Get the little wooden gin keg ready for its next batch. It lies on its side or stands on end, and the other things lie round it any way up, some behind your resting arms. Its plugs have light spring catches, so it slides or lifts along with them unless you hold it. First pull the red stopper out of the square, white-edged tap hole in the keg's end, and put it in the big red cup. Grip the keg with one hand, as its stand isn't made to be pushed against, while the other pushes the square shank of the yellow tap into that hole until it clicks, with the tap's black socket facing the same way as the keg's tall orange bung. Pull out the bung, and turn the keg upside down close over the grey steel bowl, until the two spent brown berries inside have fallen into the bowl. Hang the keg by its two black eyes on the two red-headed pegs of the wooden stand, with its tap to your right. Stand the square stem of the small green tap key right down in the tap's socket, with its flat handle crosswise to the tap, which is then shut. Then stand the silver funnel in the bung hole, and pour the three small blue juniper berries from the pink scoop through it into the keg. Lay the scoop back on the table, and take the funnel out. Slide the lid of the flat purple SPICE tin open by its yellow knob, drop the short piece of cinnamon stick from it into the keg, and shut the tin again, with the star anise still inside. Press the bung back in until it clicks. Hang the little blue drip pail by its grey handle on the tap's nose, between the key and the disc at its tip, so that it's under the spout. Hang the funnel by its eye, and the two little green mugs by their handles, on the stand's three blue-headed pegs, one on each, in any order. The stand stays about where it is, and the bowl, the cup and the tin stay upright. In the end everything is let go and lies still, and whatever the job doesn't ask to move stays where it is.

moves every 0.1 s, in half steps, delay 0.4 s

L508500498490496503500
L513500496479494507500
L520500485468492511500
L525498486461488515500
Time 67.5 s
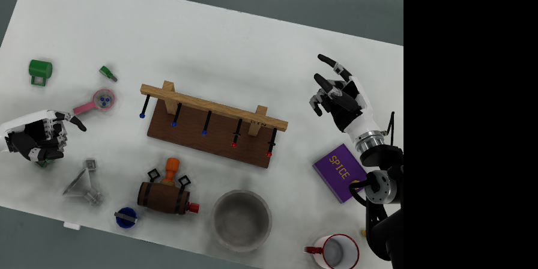C575 R554704335452439563526559577069e577674227 L438709301590475464544547577063e376661248

L531498479451484518500
L534496483446482522500
L537494479444480522500
L539492483445478524500
L539496479445478524500
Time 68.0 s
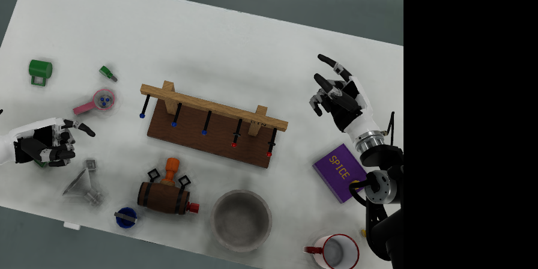C575 R554704335452439563526559577069e577674227 L443710300594474478534567567063e373654246

L542496480447476524500
L542498482451476522500
L543500484452478520500
L546506481452476520500
L550508479451474522500
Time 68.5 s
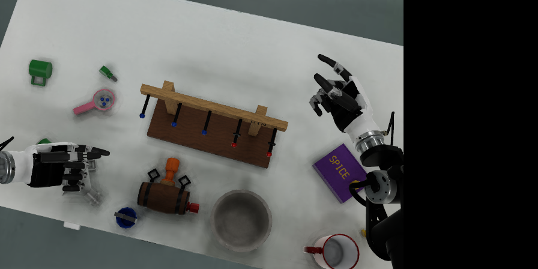C575 R554704335452439563526559577069e577674227 L453711295599495514502598519063e371642247

L553512474452476520500e553480579
L555514476456476519500e581424600
L554502504466474524500e610396605
L559504506464476526500e630408596
L563514499466476526500e638432581
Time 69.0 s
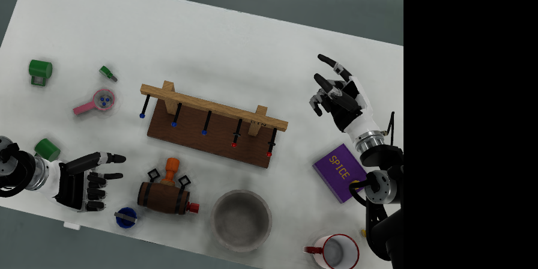C575 R554704335452439563526559577069e577674227 L462715287590530533482592466063e378644257

L564524490468480525500e638460562
L555530480473486521500
L544536473476488518500
L529534474482492514500
L525526479487494511500
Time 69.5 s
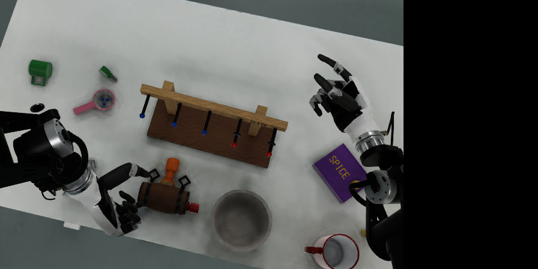C575 R554704335452439563526559577069e577674227 L473722280571561536480565427063e402629277

L515512489493498504500
L507502496
Le510494499
Le510494499
L504498501
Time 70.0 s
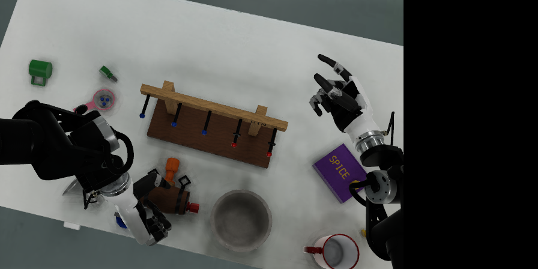C575 R554704335452439563526559577069e577674227 L481729275558576530482548414063e423628283

hold
hold
hold
hold
hold
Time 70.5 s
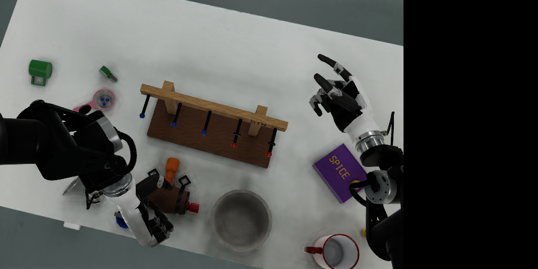C575 R554704335452439563526559577069e577674227 L482729275558576530482548414063e425628283

hold
L518512496
L537524492
L531540498
L516550510e547532502
L504546513e540528500
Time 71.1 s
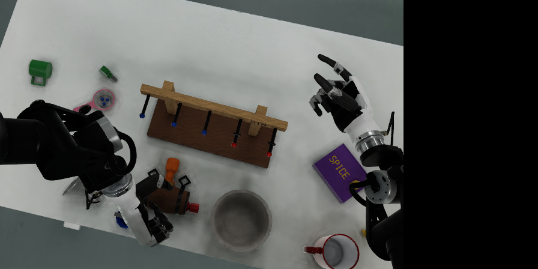C575 R554704335452439563526559577069e577674227 L482730275558576530482548414063e426629283

L508534510
L499522504
L497508499
L499502496
L497502497
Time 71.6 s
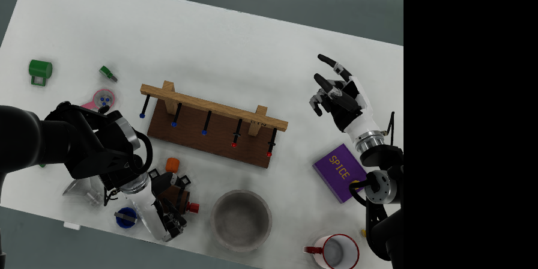C575 R554704335452439563526559577069e577674227 L487739278558576530482548414063e435635284

L497502497
hold
hold
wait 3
L500500500500498500460
L500500500500498500460
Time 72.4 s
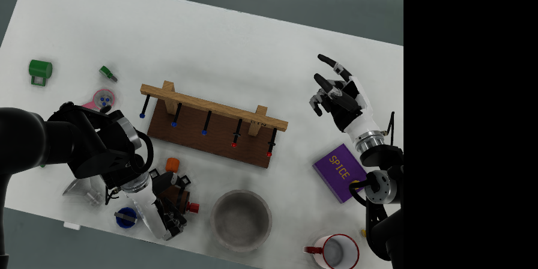C575 R554704335452439563526559577069e577674227 L487741278558576530482548414063e435637284

L502500499500500500460
L503500501500500500460
L503500501500500500460
hold
hold
hold
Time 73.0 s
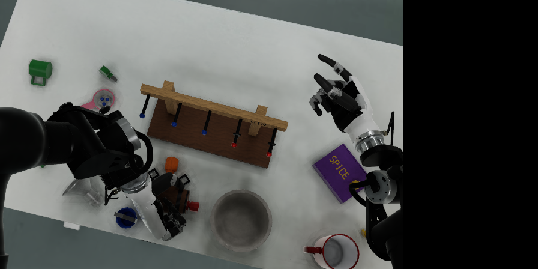C575 R554704335452439563526559577069e577674227 L487741278558576530482548414051e435637284

hold
R500500500500500500469 L500478500
R500500500500500500469 L500458500
R500500487503498497491 L501452504
R500502475504496492500 L501456504
R500506437508490480500 L503464501500496494490
R497502406516484472500 L504468499500494487490
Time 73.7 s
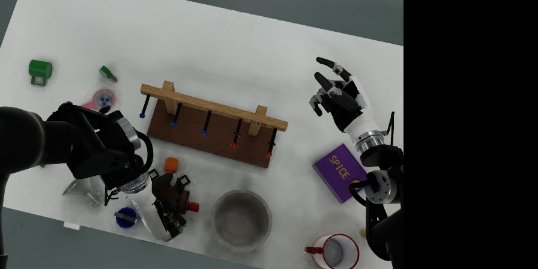C575 R554704335452439563526559577044e578674226 L487739277558576529482547414051e435635284

R494504384519480467500 L508464493501490483490e477472495
R485502377519480462500 L515458487501488479490e469472495
R472502376518478465500 L521456481502488474490
R463504380517478467500 L520460479501486472490
R453510387515480470500 L520466477500486475490
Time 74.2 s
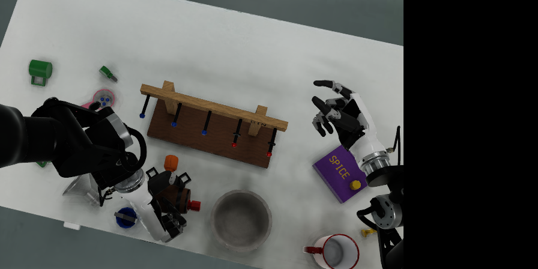C575 R552703320437442551526546585038e586672216 L488730277561573531488548413051e430628283

R444514394515480474500 L518472477499486477490
R439518409512482479500 L515476480498488482490e455522498
R436522420510484484500 L511480482499490484490e457524497
R429528431508486491500 L503488489498492488490
R427534438507486496500 L505488490499494492490
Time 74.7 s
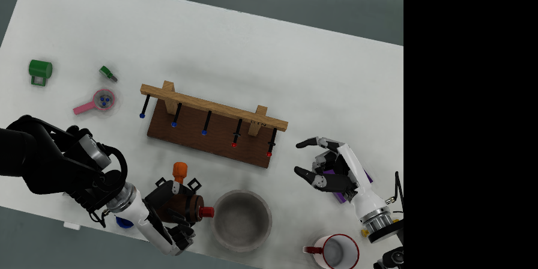C575 R541704290413458527518523596038e597665199 L494720271572556540509550414052e422625283

R429532451504488499500 L504490494500496494490
R440528463503492501500 L502494493e482514497
R451522474e479536488 L501496497e482514497
R462520481501496502500e480534485 L495502497
R480512490
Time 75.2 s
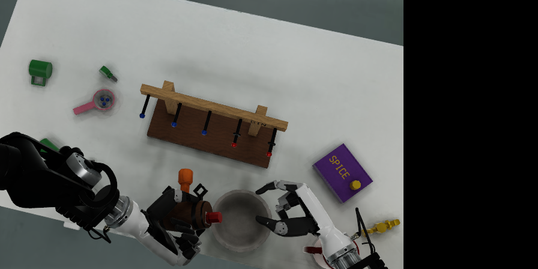C575 R523711271406467511507513599038e596667194 L497715268575547545521548415052e415629282

R495504497
hold
hold
hold
hold
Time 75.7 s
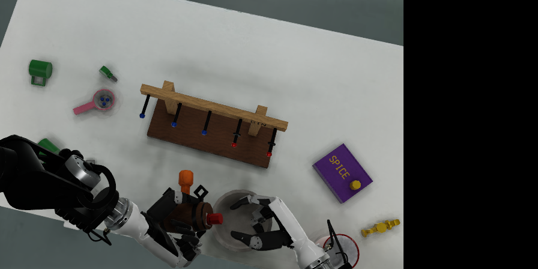C575 R514715266406466507503511599038e592674193 L497715268576547546522548415052e413631282

R481494500497502499500
R465488501495504497500
R458482499
R465484501
R479490500
R492496501
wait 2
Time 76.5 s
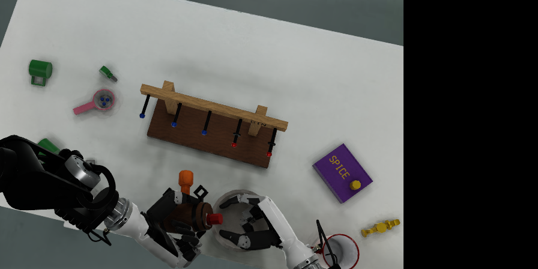C575 R508713267406468509505514599038e592675193 L497715268576547546522548415052e412631282

hold
R500500500502500499462
R500500500502500499462
R500500500500500500488
R500500500500500500488
R500500500500500500488
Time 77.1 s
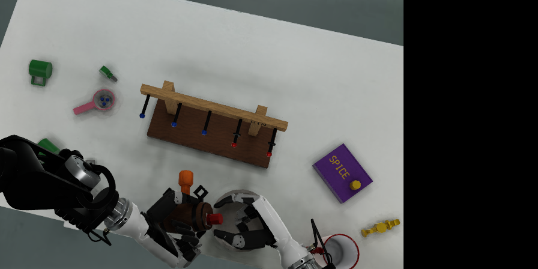C575 R506712267406468509505513599027e591676194 L497715268576547546522548415052e412631282

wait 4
R512494498
R523488499
R537482503
R541480503
R559480493506494485490
R573480487512486471490
R601478480517482455490
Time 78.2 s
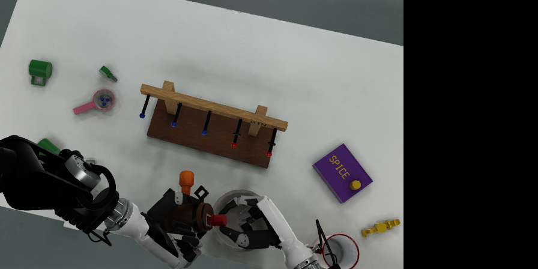C575 R509711266406467509505514599017e593673193 L497715267576547545522548415052e412631282

R616476475520480445490
R624482472523480440490
R620488469520480439490
R612502470518480439490
R605512472518478439490
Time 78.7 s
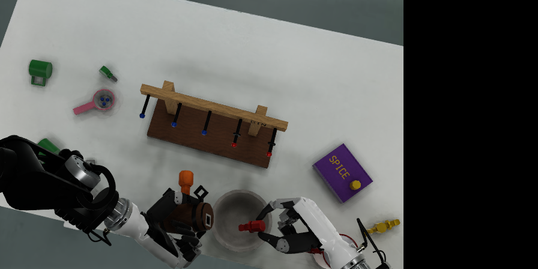C575 R528706263401491496496504600017e601656189 L497715268576547546522548415052e412631282

R585528477513478443490
R570538483512478446490
R545546490509480457490
R529550493508482466490
R511558496503490482490
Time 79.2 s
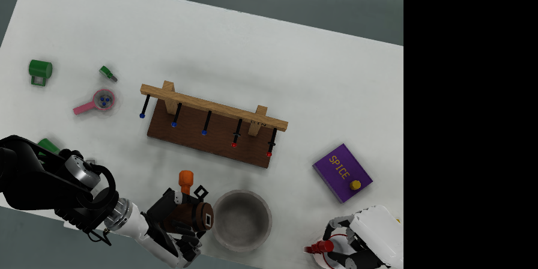C575 R555708254414546479474495596017e603635181 L497715268576547546522548415052e412631282

R500564500
R497556499
R497544499
R497524499
R497508499
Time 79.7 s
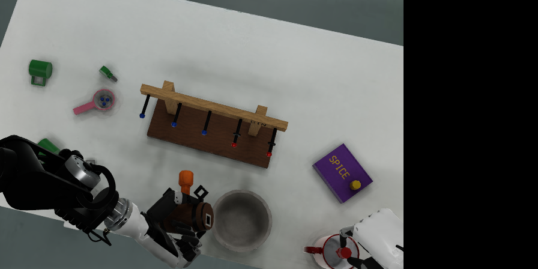C575 R565721252436571472459499591017e603636182 L497715268576547546522548415052e412631282

hold
hold
R500502500500500500517
R500502500500500500517
R499500498500500500509
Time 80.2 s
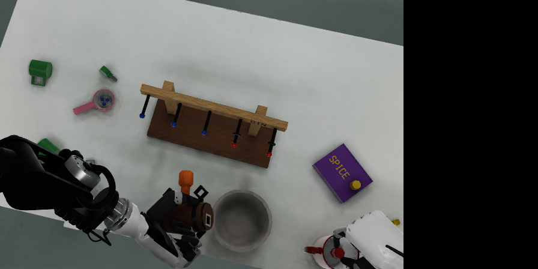C575 R564728252435570471459500591017e604642185 L497715268576547546522548415052e412631282

R499500498
hold
hold
hold
hold
R502476499
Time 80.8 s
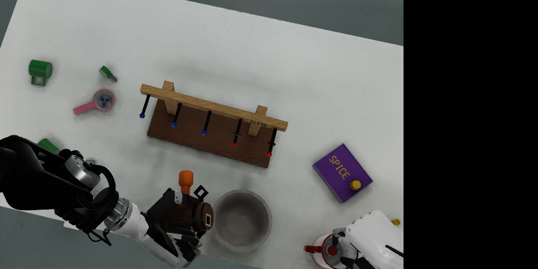C575 R564728252435570471459500591022e604642184 L497715268576547546522548415052e412631282

R502452499
R501438504
R501436502
R508444504504500492500
R513454508506502485500
R542498518508502472500
R566540529508504461500
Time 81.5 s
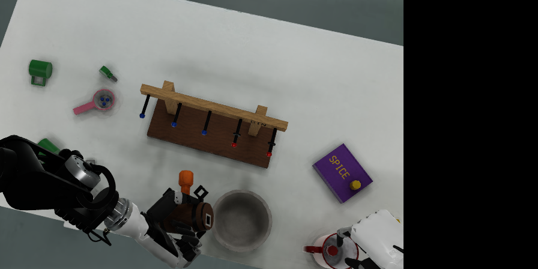C575 R564719252435570471459500591022e603636182 L497715268576547546522548415052e412631282

R572568533511506456500
R570580534512504454500
R561580531519504454500
R551574528524506452500
R528554514518504465500
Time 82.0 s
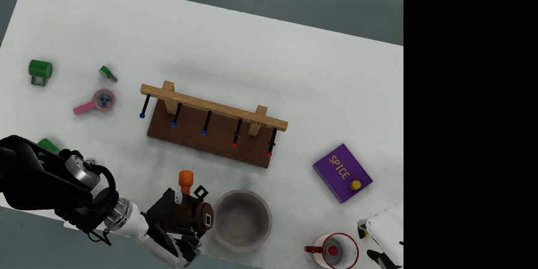C575 R576719256454586478462504593022e603633181 L497715268576547546522548415052e412631282

R511536507512502479500
R508522506510502484500
R503516503507502489500
R501508502503502495500
R499504498e501498510
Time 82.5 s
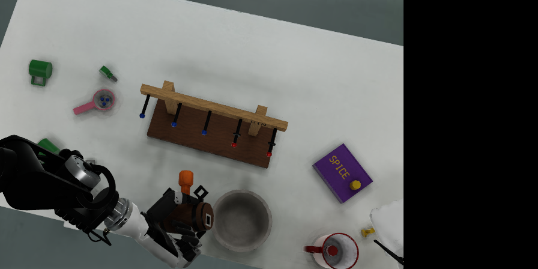C575 R591735263493600496468502595022e603644186 L497715268576547546522548415052e412631282

Re501494510
R498496507
R499498504
hold
hold
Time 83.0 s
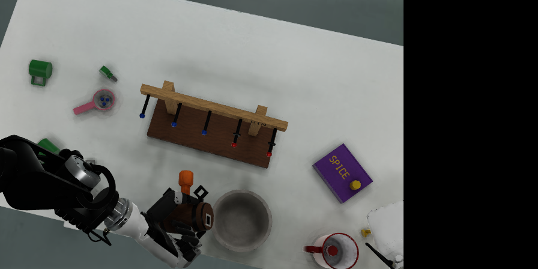C575 R592738263500600499469501595022e603648187 L497715268576547546522548415052e412631282

hold
R500522500500498500513
R500544500500498500513
R497550497500500500507
R497544499
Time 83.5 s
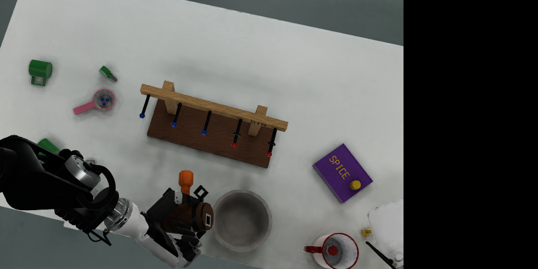C575 R592738264500600500469500595022e603648188 L497715268576547546522548415052e412631282

R497524499
R497508499e499498511
Re501494510
R500496506
R501498504
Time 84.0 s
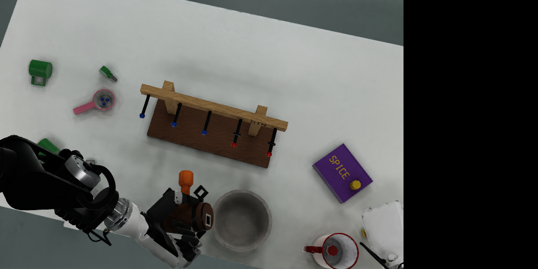C575 R592747264500600500469500595032e602654190 L497715268576547546522548415052e412631282

hold
hold
hold
R500500500500500500464
R500500500500500500464
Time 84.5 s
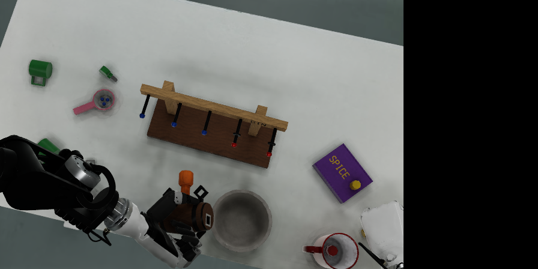C575 R592747264500600500469500595032e602654191 L497715268576547546522548415052e412631282

R500500500500500500486
R500498500500500500486
R500498500500500500486
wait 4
R500488500
R500476500
R503458501
R503446501501500502490
R497452503505508522490 L498500501501500497490e487510498
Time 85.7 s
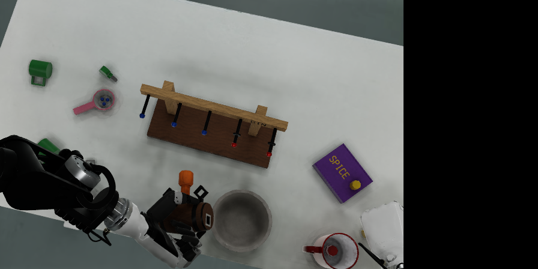C575 R592747264500600500469500595018e602653191 L497715268576547546522548415052e412631282

R491464505508516537490 L498498501e484512497
R485462505509520546490 L490498503505498496490
R477456506511522553490 L491490505512500492490
R471448507512520555490 L484488507518500490490
R466446507509520554490 L482484510521498487490
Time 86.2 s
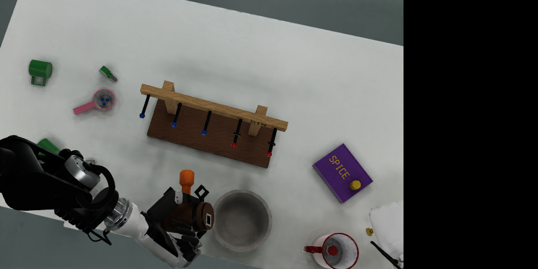C575 R590737264488599503474494596018e603646188 L497715268576546546522548415052e411631281

R462440512511520553490 L483480512526494483490
R456436512511518553490 L482478514534492481490
R450432514510516556490 L484472516543486476490
R445426518510518558490 L489468518548482474490
R441426519510518558490 L497468516548478474490
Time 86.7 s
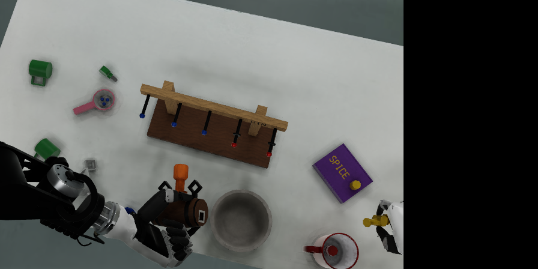C575 R582724267443580519501478598018e604641183 L494712270579532552527558423052e405632279

R439430518508514558490 L506468517550476471490e496578495
R439432518508514556490 L519472513544476473490e512590498
R437432520510514556490 L523478518541474478490
R433434520509514560490e498544492 L540474519536476482490
R431436520508514563490e494562494 L551472521529478486490
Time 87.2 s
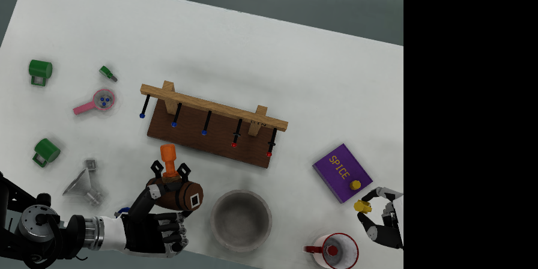C575 R568705272415538537531478593018e603639181 L492703276573485567551576461052e400641277

R433452515505514566490 L561472520521484493490e490608449
R435452519507512567490 L552492523509482501490e493606439
R439458520509512566490 L548498518500486506490
R443464519507512565490 L549496514494490508490
R452478514505510561490 L540488514496494506490
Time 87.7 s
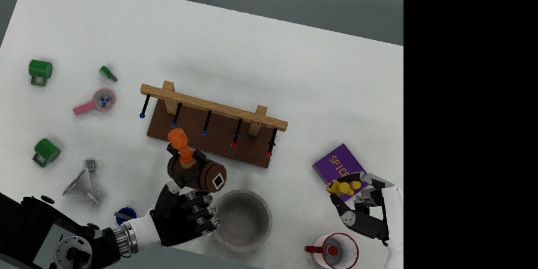C575 R552687278415486551552495585018e602648180 L503693283553448568569573502052e407662275

R461488510505510559490 L528496510493496504490
R471496509503508547490e431588482 L516494510
R477500507502506539490e432574478 L506494506
R479516507499506523490 L499496509e493526471
R473522509501502508490 L496496508e488532464
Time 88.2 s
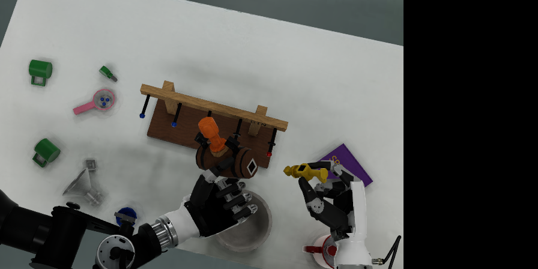C575 R539678282443441557556523580019e593672181 L516691287550452572564577507052e410678267

R483512506 L492510501
R494500502e485510494 L493502504
Re489506493 L494496508
L494496508
L496498506
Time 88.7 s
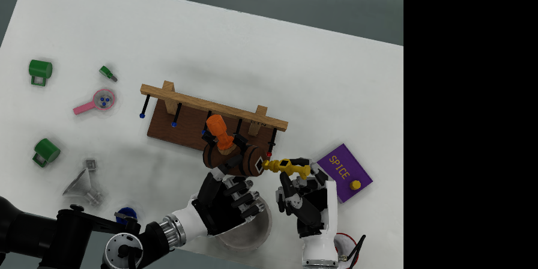C575 R532681284460430558552535578019e581686179 L518691288550453573563577506052e411683263

L496500506
L497500503
hold
hold
hold
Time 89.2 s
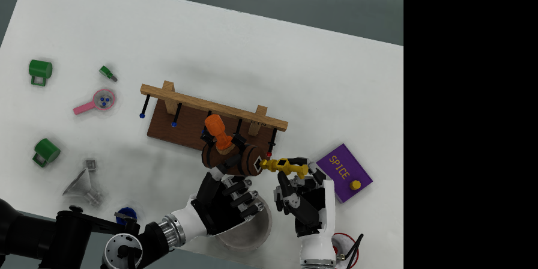C575 R532680285460429558552534578019e580687179 L518691288549453573563577507052e411683262

R498502501503498497490
R496506501508496493490
R489512504505498496490
R481518506e465524495
R479514507e459526490
R483518506
R483514506
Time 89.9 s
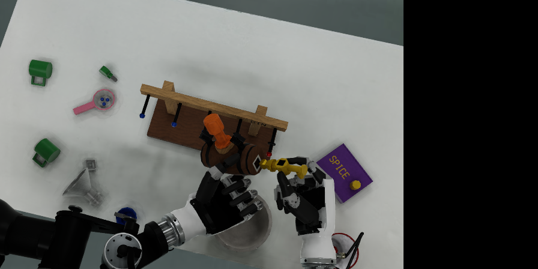C575 R531681285457428555552530580019e579688179 L517691288549453573563577507052e410683262

R482516504
R488510502e477512493
R496502501e482508489
R497502499
hold
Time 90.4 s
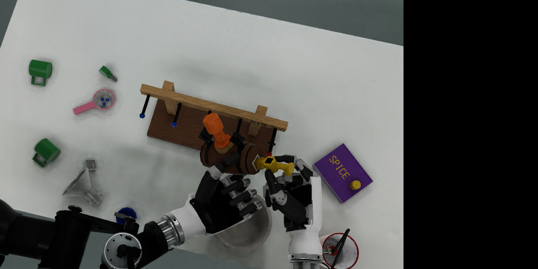C575 R527685286457428555552530580019e572692178 L517691289549453573563577508052e410683262

hold
hold
R498502501500498500524
R498502501500498500524
R498502501500500500513
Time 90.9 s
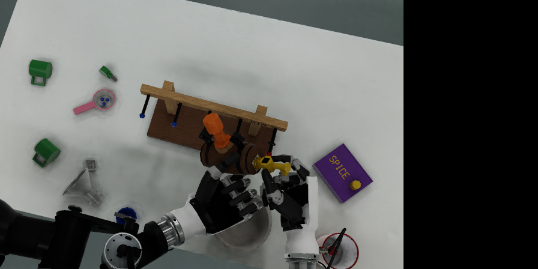C575 R526685286457428555552530580019e570693177 L517691289549453573563577508052e410683262

hold
hold
hold
hold
hold
hold
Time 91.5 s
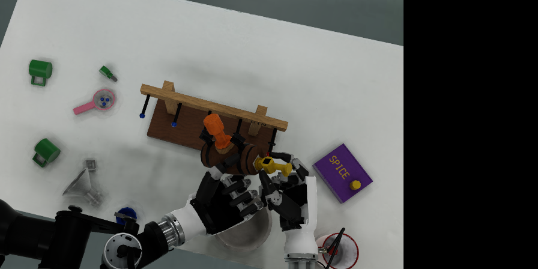C575 R526686286457428555552530580031e570693177 L517691288549453573563577507052e410684262

R518502486
R537506473
R551514469499494490500
R554514472498488480500 L500500500501500502490e494524468
R559508481498480463500e570436481 L501502497506504506490e491526465
R559504487498472450500e580422495 L499516485507506508490
R547498495497470444500 L500506494518508511490
R532490502497468440500 L500508494524510515490
R514480510497464440500 L499504496529510518490e487506485
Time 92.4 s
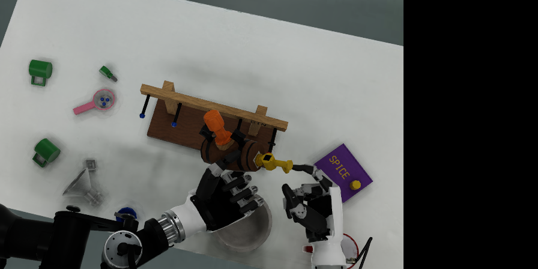C575 R536687281447433551549524584031e579685171 L518690289550452572562578509052e410685260

R505476515498466442500 L500504494531512519490e486508482
R491468518500466443500 L498518488527510519490
R480466521500466443500 L498512492530510520490
R468462523500464443500 L499506496529510518490
R459460524502464442500 L499502498528510516490e490494503
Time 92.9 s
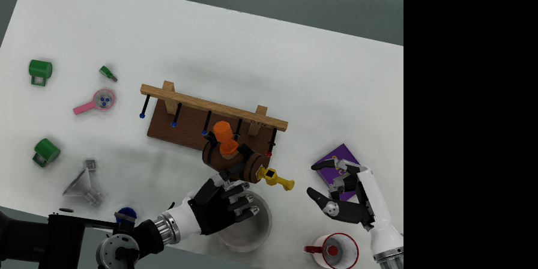C575 R544686281409471530529507595031e596665177 L518692285562445556555582519052e408685259

R451460524505466444500 L500504500524508515490e493498498
R443460525504464446500 L498510501520504515490
R440462522505466450500 L498506501516504511490
R439464520506470454500 L497500505513502508490
R446472514504474461500 L498500507508500506490
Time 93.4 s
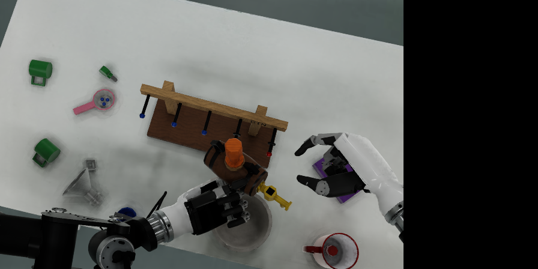C575 R536679285403523498499502600031e601654194 L518694281576444534545583534052e406682261

R453476511503478470500e472444570 L500498506506500504490
R465484507503484476500e478440547 L499498504
R475486506504488480500 L497498505e496508489
R486492502501494489500 L498498507e496510489
R494498500 L497502505
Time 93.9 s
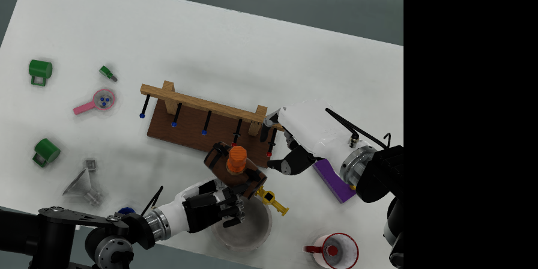C575 R523673289424560475474507596031e595648219 L518696280581447526541582540052e405681262

hold
hold
hold
hold
hold
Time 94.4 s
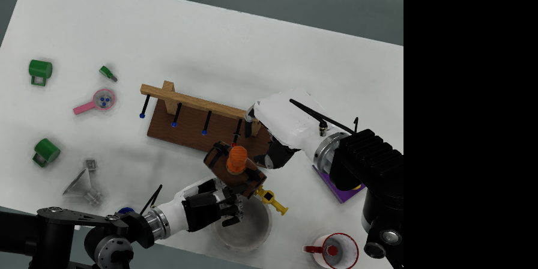C575 R519671290433569471468508594031e592640226 L518696280581448525540582541052e405681261

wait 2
R488512495498498501511
R477526488497498503511
R475528489499498503507
R478524490e501482502
R488512495e502476499
